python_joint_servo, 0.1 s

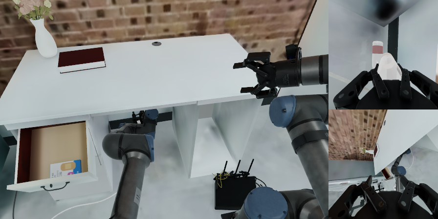R joints -97 -43 -123 -53 141 49, 269 -263 202, 57 71 -40, -15 -39 -91, 88. L joints -105 -184 -31 -22 112 -108, 914 14 -566, 58 22 -79, 79 6 60, 60. Camera -272 73 603, 73 -14 -66, -19 -98 0
right.servo_j([-1.698, -0.750, -2.155, -0.926, 2.463, 0.857])
right.gripper.move(0.088)
left.servo_j([-1.840, -3.218, -0.549, -0.381, 1.948, -1.885])
left.gripper.move(0.060)

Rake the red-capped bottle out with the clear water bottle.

left.servo_j([-1.848, -3.175, -0.654, -0.332, 1.955, -1.898])
left.gripper.move(0.021)
